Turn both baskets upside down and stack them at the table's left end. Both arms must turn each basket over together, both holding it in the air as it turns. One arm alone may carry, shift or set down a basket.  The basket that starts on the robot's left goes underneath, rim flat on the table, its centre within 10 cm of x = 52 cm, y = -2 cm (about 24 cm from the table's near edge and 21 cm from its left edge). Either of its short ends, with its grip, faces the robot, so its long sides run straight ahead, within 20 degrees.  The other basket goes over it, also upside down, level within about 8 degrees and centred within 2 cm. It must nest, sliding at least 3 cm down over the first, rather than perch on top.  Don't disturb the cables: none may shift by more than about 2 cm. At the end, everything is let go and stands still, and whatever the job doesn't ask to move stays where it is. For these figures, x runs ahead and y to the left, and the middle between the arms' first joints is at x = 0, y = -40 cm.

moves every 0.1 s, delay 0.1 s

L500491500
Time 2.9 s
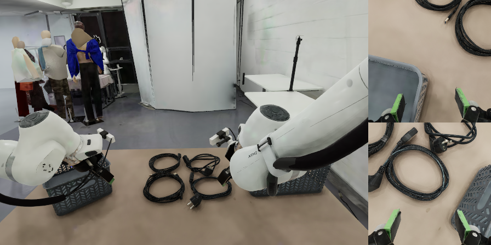C521 R541611406484587547580484558081e584501282 L425612412518586547584511447080e379502287

L500482500
L496472502
L492469504499501500500
L487472508498502500500
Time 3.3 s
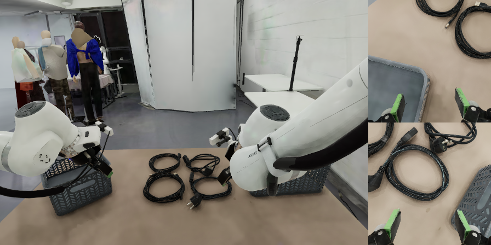C521 R541611406484587547580484558081e584501282 L424603413518586548584511447080e377503283

L486475510498503499500
L483479513498503499500
L481481514498503499500
L479483516498503499500
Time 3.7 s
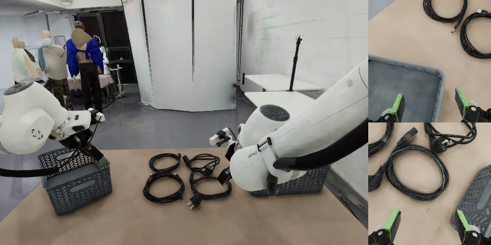C521 R541611406484587547580484558081e584501282 L417593418520587545583510444080e374503281

L479485517498503499500
L477489518498504499500
L477490519498504498500
L477492519498504498500
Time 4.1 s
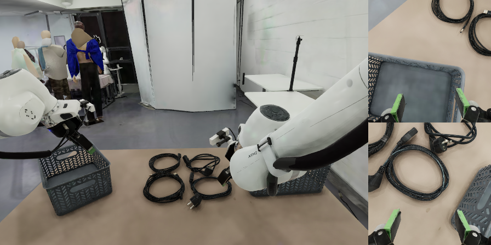C521 R541611406484587547580484558081e584501282 L407587425523588542580507441080e372503285

L478492519498504499500
L478493519498504498500
L476495520498505498500
L475497520498505498500
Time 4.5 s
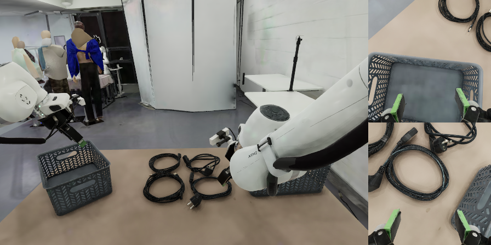C521 R541611406484587547580484558081e584501282 L396584433527588538577504436080e372503292

L477497520498505498500
L477497520498505498500
L475499520498505498500
L476501521498505498500
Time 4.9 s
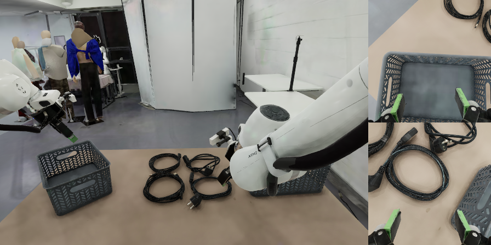C521 R541611406484587547580484558081e584501282 L385584441532589534573500431080e374504302

L476502520498505498500
L476503520498505498500
L475504520498505497500
L476507520498505497500
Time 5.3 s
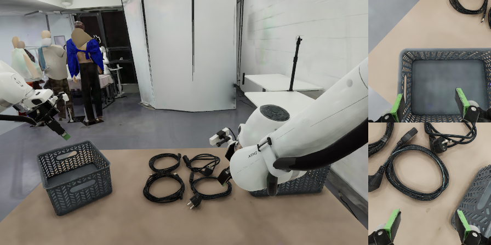C521 R541611406484587547580484558081e584501282 L375585449536589529568496426080e378506315

L477509519498505497500
L480513517498504498500
L480517516499503499500
L486524512
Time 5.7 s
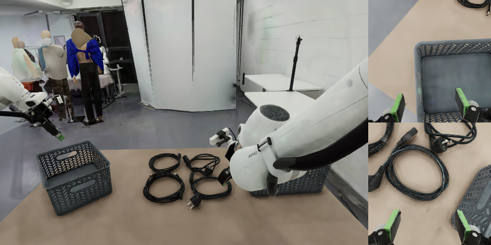C521 R541611406484587547580484558081e584501282 L365591457540588524563492423080e380512329

L492526508
L497516504
L499513502
L500513500
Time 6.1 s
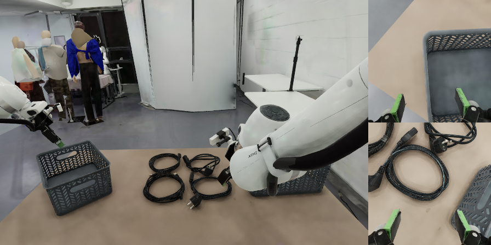C521 R541611406484587547580484558081e584501282 L362600459541588523562492422080e380516335

L500518501
L500514502
L500506501
L500504500
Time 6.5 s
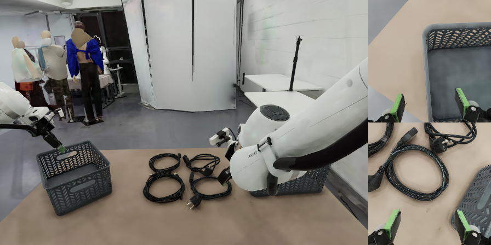C521 R541611406484587547580484558081e584501282 L362606459541588523562492422080e380517337

L501506500
L501508501
L501508501
L500507501
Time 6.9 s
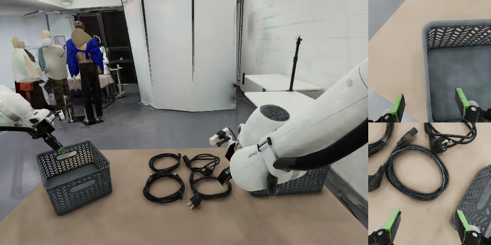C521 R541611406484587547580484558081e584501282 L362608459541588523562492422080e380517337

L500506500
L500503501
hold
hold
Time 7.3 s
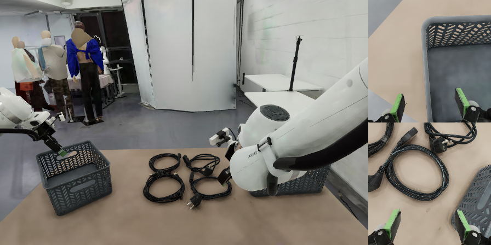C521 R541611406484587547580484558081e584501282 L362610459541588523562492422080e380518338

hold
hold
L503499502500501499460
L505499503500502499460
L504500502500501500460
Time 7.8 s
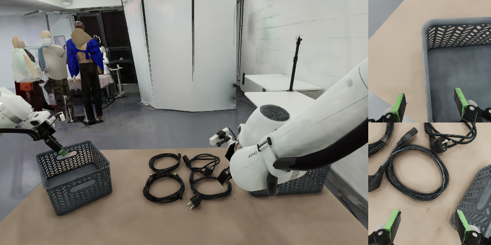C521 R541611406484587547580484558081e584501282 L362610460541588523562492422073e380518338

L501501500500500500460
L500500499500500500460
L500499499500500500460
L500499500500500500460
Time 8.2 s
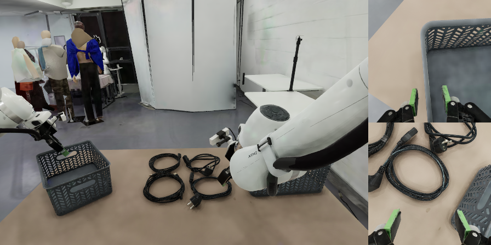C521 R541611406484587547580484558081e584501282 L363610460541588523561492421035e380518338

L500500499500500500469
L500500499500500500478
L500500499500500500488
L500494500500500500495
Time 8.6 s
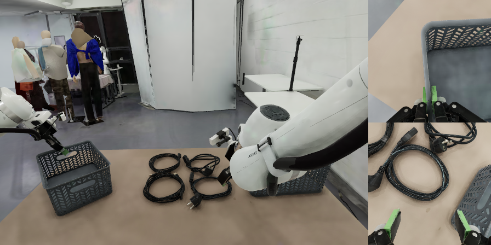C521 R541611406484587547580484558081e584501282 L363610460541588523561492421005e380518338

L500488500500500500495
L500480499500500500495
L500477498
L500485498
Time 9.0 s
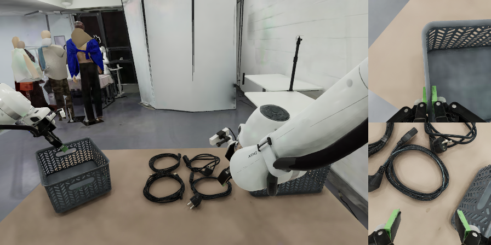C521 R541611406484587547580484558081e584501282 L363605460541588524561493421005e380517337

L500496499
L501502499
hold
L500498500
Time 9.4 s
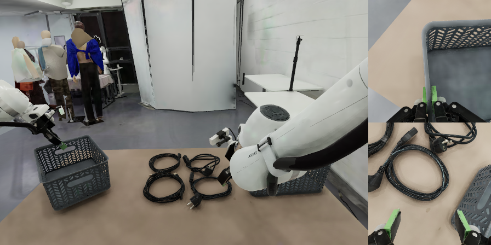C521 R541611406484587547580484558081e584501282 L363603460541588523561492421005e380517336

L500498500
hold
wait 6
R496498500500500500460 L505500499500504500495
R492495500500500500460 L510500499500508500495
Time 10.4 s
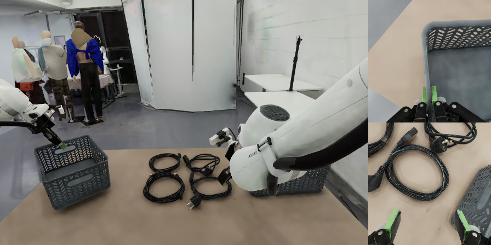C521 R540611406484587547580484558080e584501282 L363602460542588523560492421005e380517336

R485492501500500500460 L518500500499513500495
R482490501499499500460 L522501500500517500495
R476489502499498500460 L525501498500519500495
R472488504499498501460 L524501496500518500495
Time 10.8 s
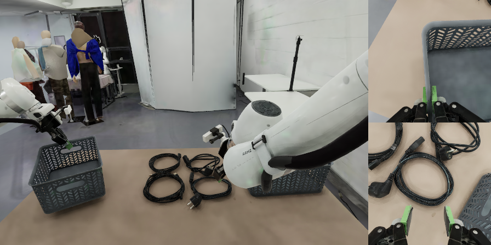C521 R534607407483587547579484559045e583501282 L372602459546588514542492410005e380519339

R468490505498497501460 L525507494499518500495
R469491505498496502470 L525513494500518500495
R468491506498495502479 L520515494500514500495
R469492506498494502488 L514511495500510500495
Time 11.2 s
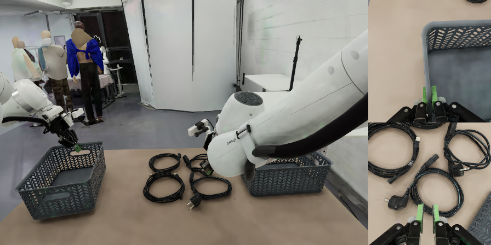C521 R520603408478587544576487563007e581501285 L383606456548588501517492402005e382521342

R468494507497493502500 L506509497500505500495
R468495508497493503500 L501511500
R468496508498493504500 L499509502501500500524
R468496508498492504500 L501503501501500500524
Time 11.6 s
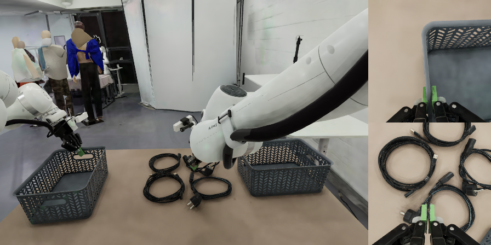C521 R507600411471587539570491571000e578501292 L385610455547588497510491401005e382522343

R468498508498491504500 L501500501500500500522
R467498508497491504500 L500501501500500500513
R467499509498491504500 L498493500
R467500508498490505500 L497484500
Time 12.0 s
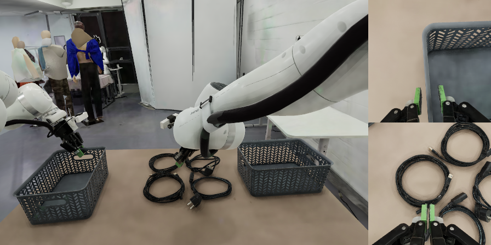C521 R493599414462586532560497580000e574503300 L385609455548588498511492401028e382522343

R468501508499490506500 L490474497
R468502508499490506500 L484472495500500499500
R480501505499494503500 L487484496
R482502504499495503500 L484492493501500495471
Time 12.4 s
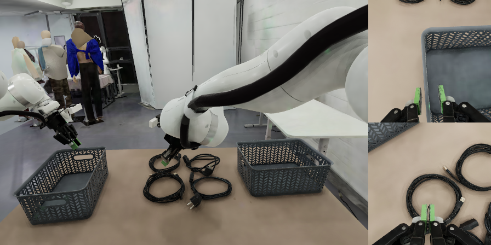C521 R480600417452584525549502587000e569505308 L381598453549587498511492401028e380520341

R480502504500493504500 L478495490502500493471
R477503505499493505500 L473491488503500492475
R479505507499493505500 L474494485503500491485
R478503505500492506500 L479502485503500490494
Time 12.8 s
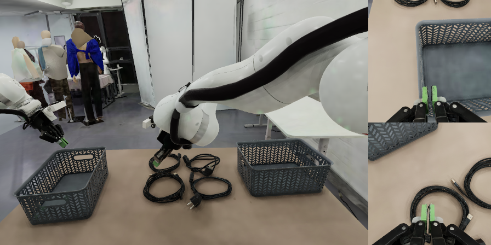C521 R472601419445581520541505591000e566508313 L371594449557582500511493401003e375519339

R478502504500493506500 L478506485503500490500
R479505505501493505500 L477506482503500489500
R477506505501492506500 L481508480503500488500
R478505504500493506500 L482511482503500490500
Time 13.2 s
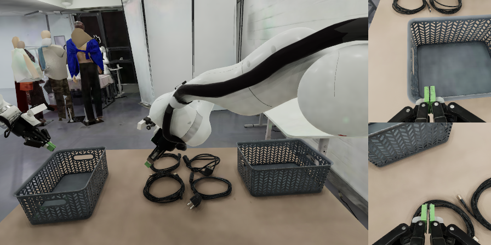C521 R463603420437577514530507595000e563511319 L361596442569572503510495401000e369518337

R479507505500493506500 L484514481504500490500
R478507504501492507500 L488516479504500489500
R479506504501493507500 L489518479503499490500
R480508505501494506500 L491520480503499492500
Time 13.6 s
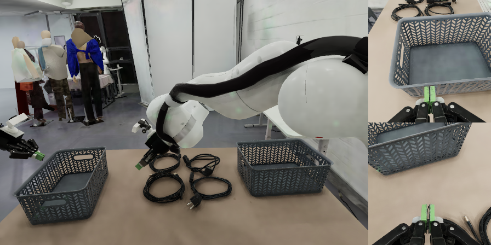C521 R453606421429571507518508598000e560516327 L354601432580560506510497401000e364519336

R478508503502493507500 L498521480502500492500
R479508503502493507500 L498523481502500493500
R479511504502493507500 L499525483502499494500
R476511503502493508500 L504526484502500496500
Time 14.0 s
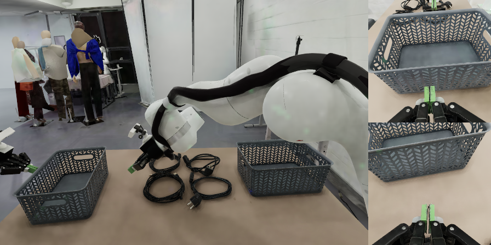C521 R445610422423564501507507599000e558522334 L352610423586551508510498401000e361520337

R481509502501495506500 L506522488502500497500
R482513502502495507500 L505523491
R478512501503493508500 L507524491
R475518501502494508500 L510528491
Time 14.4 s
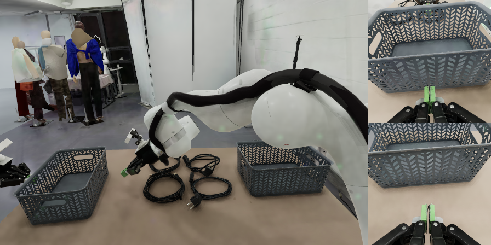C521 R436615423417556496498504600000e556530341 L354618418588547509510499401000e360521337

R479518503502496506500 L509524494
R487506502501498504500 L505513499
R490504500501499503500 L501506500
R491506500501498503500 L499502501
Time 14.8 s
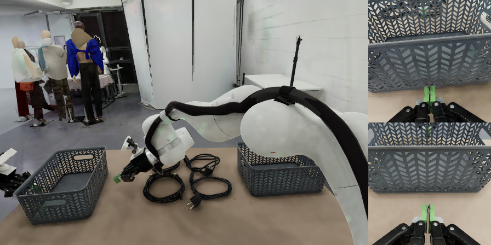C521 R429621423414550492492501600000e553538347 L357626415588547509510499401000e360521338

R490510500 L499502501
R495505502 L500502501
R495501500 L500503500
R495502500501500501500 L500502500
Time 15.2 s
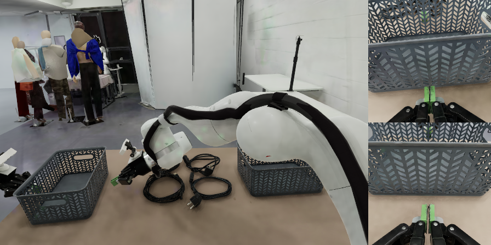C521 R426624423413548491490501600000e552542348 L357626416588547509510500401000e360521338

R495506500
R495506501
R495504501 Le495500498
R495503501 Le494500498
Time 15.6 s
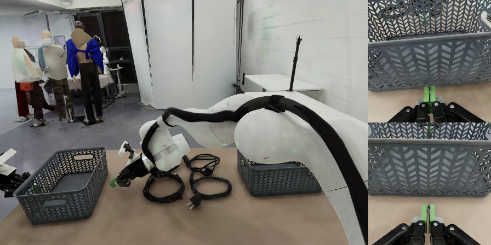C521 R424625422412547491490500599000e551543349 L357626416588547509510500401000e360521338

R497503501
R499501501
hold
hold
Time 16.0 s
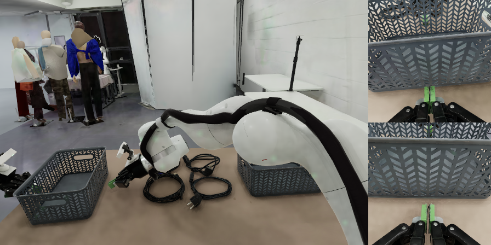C521 R423626422412547491490500600000e550544349 L357626416588547509510500401000e359521337

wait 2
R491496498 L502497500
R483493496 L505493499
R481495497 L509494499
R486501499 L511499500
R492502501 L511502502500500499500
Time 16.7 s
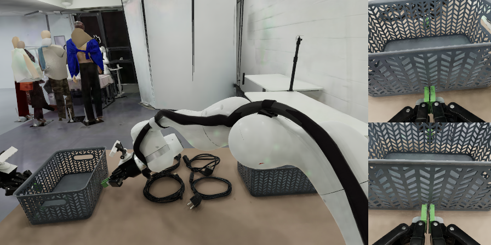C521 R417624421412547492490500600000e547545348 L360624415588548509510500401000e360520336

R492500499499499501500 L510500503
R492498497 L508498502500501498500
R490497495 L512497501
R491487495 L512487501500501497500
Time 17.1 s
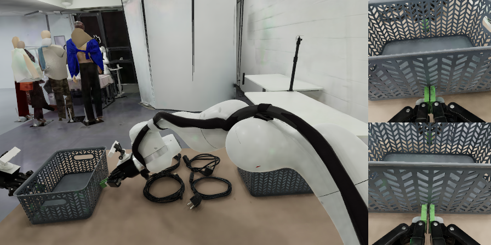C521 R416625421412547491490500599000e546547348 L361624416588547509510500401000e361519335

R491477494 L512477501
R491479494 L512480500
R491491492 L512493499
R491501493 L513502500
